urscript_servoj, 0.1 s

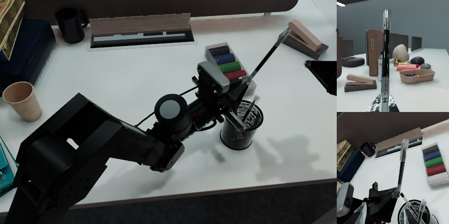R joints -11 43 49 -27 -36 20, 280 -255 289, 85 42 -31, 22 -82 -53, 37. L joints -48 132 72 78 18 -4, 362 -180 182, 39 -87 29, -91 -40 0, 7. Camera -31 35 605, 61 -8 -79, -12 -99 0
servoj([-0.1948, 0.7544, 0.8493, -0.4680, -0.6207, 0.3408]) # right
rq_move(148) # right
servoj([-0.8436, 2.2997, 1.2652, 1.3652, 0.3095, -0.0768]) # left
rq_move(234) # left

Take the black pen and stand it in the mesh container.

rq_move(151) # right
servoj([-0.8471, 2.2891, 1.2757, 1.4109, 0.3159, -0.0820]) # left
rq_move(255) # left
